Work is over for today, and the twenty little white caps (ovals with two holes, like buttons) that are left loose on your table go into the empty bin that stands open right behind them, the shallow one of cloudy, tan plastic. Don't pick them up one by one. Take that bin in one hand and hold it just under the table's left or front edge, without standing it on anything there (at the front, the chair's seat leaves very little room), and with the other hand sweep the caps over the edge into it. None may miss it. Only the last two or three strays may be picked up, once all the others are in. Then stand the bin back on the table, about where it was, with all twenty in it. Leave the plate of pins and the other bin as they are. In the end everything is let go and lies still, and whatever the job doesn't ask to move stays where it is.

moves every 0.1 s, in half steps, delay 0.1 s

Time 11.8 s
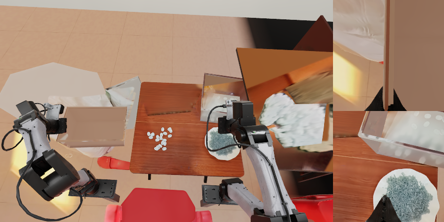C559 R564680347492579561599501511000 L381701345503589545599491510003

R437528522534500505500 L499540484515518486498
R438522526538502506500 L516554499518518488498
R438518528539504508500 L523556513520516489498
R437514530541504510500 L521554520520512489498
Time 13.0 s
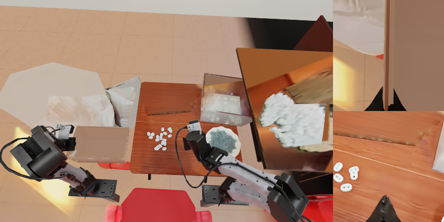C559 R530708347480558579596494528000 L379740338509590542599487505003

R436518526537502519500 L508546529523506493498
R446524524533504519500 L506538529523506493498
R458516521529506520500 L504524530523506495498
R467518519525506521500 L518516527523504493498
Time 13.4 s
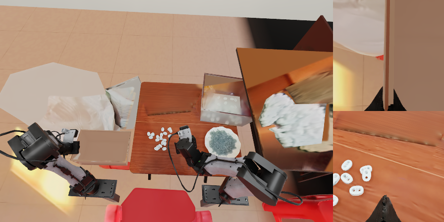C559 R521720348478551583595492531000 L379752339509590542599488505003

R473522518521506520500 L532512524521504491498
R483524514518506519500 L540506522518504490498
R486520511516506517500 L552494522518504488498
R488508511516506517500 L558484522516502488498
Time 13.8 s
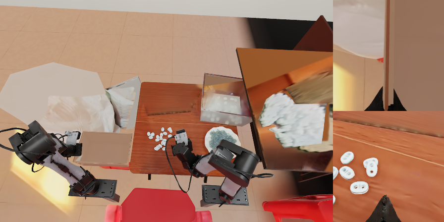C559 R518729349477548585595492530000 L381757339507589544599490504003

R490502510514506515500 L560478520515502486498
R493494508511504514500 L543474519514500489498
R495494505511504512500 L529468522516498490498
R499498504508504509500 L524466526517498492498
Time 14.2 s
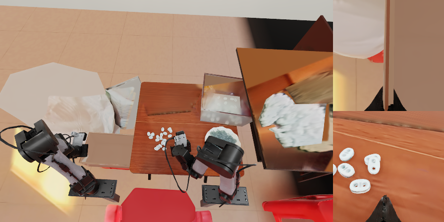C559 R517733350476544586595495530000 L389759338510589544599488502003

R500506502508504507500 L527468523515498493498
R502506502505504505500 L531470520514498491498
R502504502505504505500 L530470518512498491498
R504508499505504503500 L527470519512498491498
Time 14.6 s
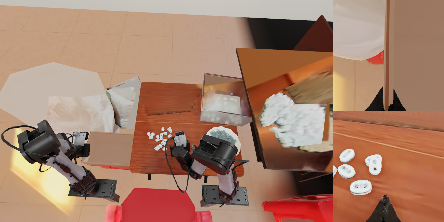C559 R516734351475542587596496529000 L391758339509589545599488502003

R504512499 L527470519512500491498
R506512499 L520472518514500491498
R505512497 L516474517512500491498
R505512495 L512474520512500491498
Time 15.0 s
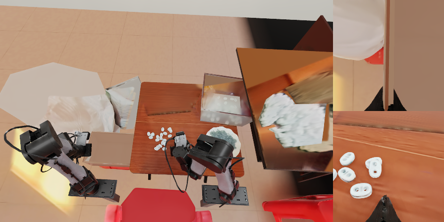C559 R516734351475540588596498528000 L393757338509589545599488502003

R507512494 L512474520514500491498
R507512494 L513474522514500491498
R507512494 L512474520514500491498
R507512494 L512476520512502491498
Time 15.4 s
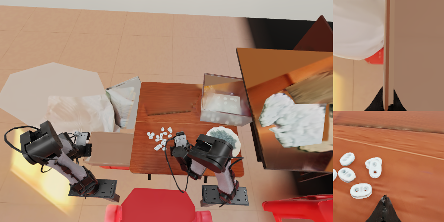C559 R516734351475539589596498528000 L393757339508588546599489504003

R507512494 L516484515510504490498
R505512495 L518490508506504489498
R505512495495500495500 L515496505504502491498
R505512495495500495500 L511498502503502493498
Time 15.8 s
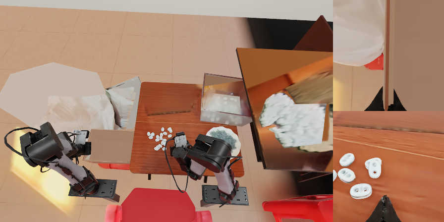C559 R516734351475538589596499527000 L394755341510586550599487503003

R505512495497500495500 L506500499
R505512495497500495500
R505512497497498495500 L501502496
R505510497495498495500 L499502496
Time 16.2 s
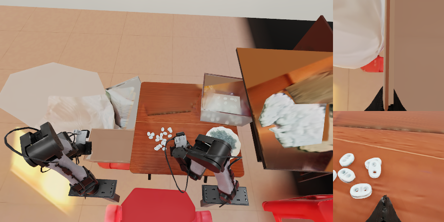C559 R516734351476538589596499527000 L395754341513585551599484502003

R505510497495498495500 L499502496
R503508497
R503508497
R503508497
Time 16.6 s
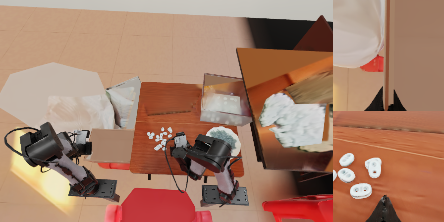C559 R516734351476538589596499527000 L395754341513585551599484502003

R503508497
R502506498
R502506498
R502506498
R502506498
R500506498
R502506498
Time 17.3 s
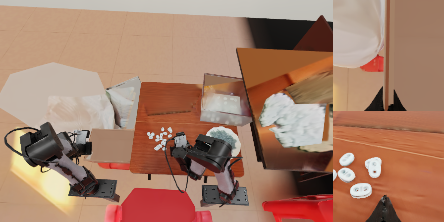C559 R516734351476539589596499527000 L395754341513585551599484502003

R502506498
R502506498
R500504498
R500504498
R500504498
R500512498
R500516498
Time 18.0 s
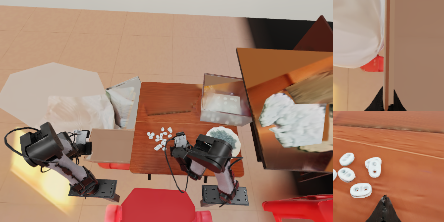C559 R516734351476539589596499527000 L395754341513585551599484502003

R502518498
R502520498
R502520498
R503520497
R503520495
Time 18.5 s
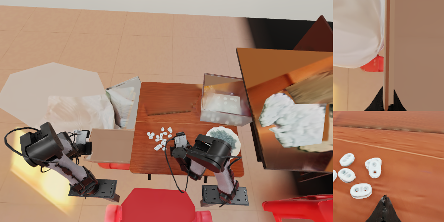C559 R516734351475538589596499527000 L395754341513585551599484502003

R503520495
R503520497
R503520497
R503520497
R503520495
R503520495
R503520497
R502518498
R502518498
R483510496
R462502496
R442500498
R423496496
R415496496
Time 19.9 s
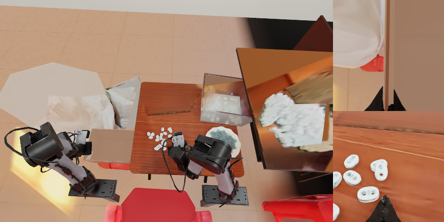C559 R512734352477539589597497526000 L395754341513585551599484502003

R415496496
R416496500
R414498500501500506500
R411498503504500507500
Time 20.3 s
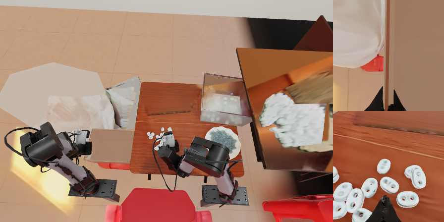C559 R501734352478542588596494527000 L395754341513585551599484502003

R410496501504500509500
R410498501502500510500
R412496501502500510500
R408498501502500510500
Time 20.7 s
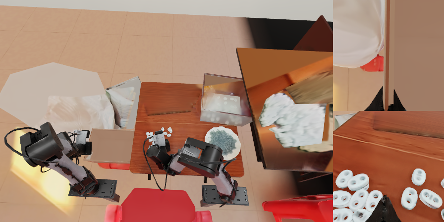C559 R490734352478541588596494527000 L395754341513585551599484502003

R408498499502498510500
R408498499503498512500
R407498498503498512500
R405498498503498512500
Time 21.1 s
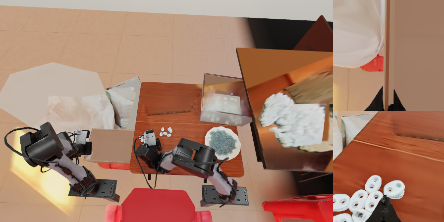C559 R479734353479542588596493526000 L395754341513585551599484502003

R403498496503498512500
R403498496503498512500
R405498496503498512500
R405498496503498514500
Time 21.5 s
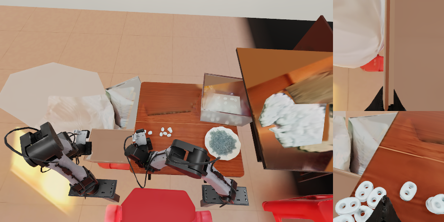C559 R466734354479542588596492526000 L395754341513585551599484502003

R405496496503498514500
R419468495503498514500
R435440494503498514500
R454438496505500515500
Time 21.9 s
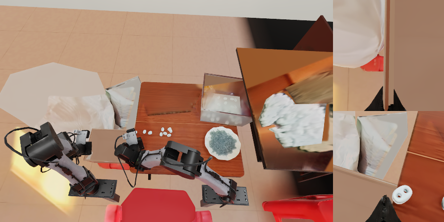C559 R457734354479546586595489529000 L395754341513585551599484502003

R464408502509502521500
R471378506512504526500
R471364508513504530500
R496364517515504533500
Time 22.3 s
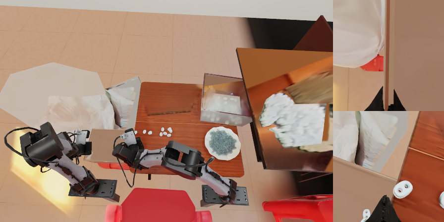C559 R458733353481550585594484530000 L395754341513585551599484502003

R518374527518506537500
R542386532518506537500
R521394539521508539500
R514394544523506542500
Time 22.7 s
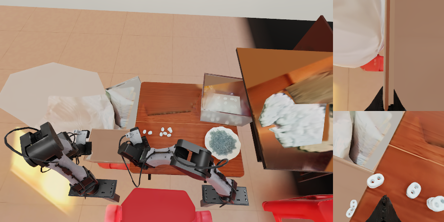C559 R468729352483554583593482531000 L395754341513585551599484502003

R511390543526504545500
R530392543526504545500
R508386545529504547500
R505382550531504549500
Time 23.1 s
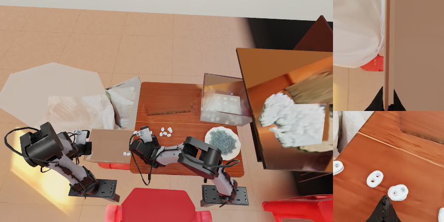C559 R480730353485556581593480531000 L395754341513585551599484502003

R506384548531502549500
R527388549531504547500
R509386549531504547500
R505384552532504546500 L501500512
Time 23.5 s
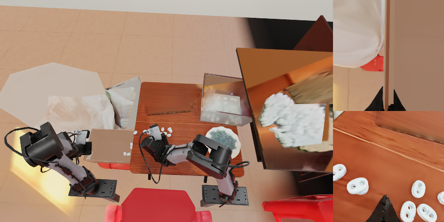C559 R491730355484557581593482531000 L395754341513585551599484502003

R509386551534502546500 L501500522
R528390553534504544500 L501500533
R511388553534504544500 L497500531
R508384554536502543500 L490498537
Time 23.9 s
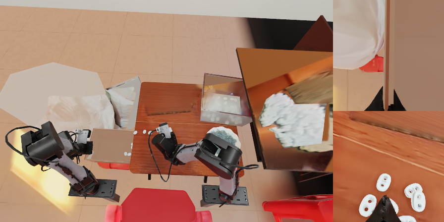C559 R504731358485558580594484529000 L397754343514585550599484499003

R512384555538500543500 L488498539500494500498
R531388559538502541500 L490500547500494500498
R513386559539502539500 L490500539500494500498
R504400558541500538500 L492502541498492500498
